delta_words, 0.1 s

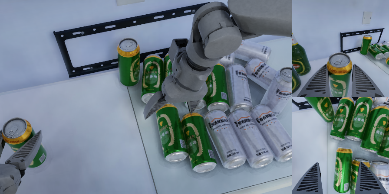R 61 726 464, -20 98 9, 95 17 24, 119. L -295 670 362, 9 40 91, 100 0 -10, 74. Camera 826, 0 82 58, 100 0 0

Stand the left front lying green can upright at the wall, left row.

R left 1 down 1 tipaway 0 close 2 L right 0 close 41
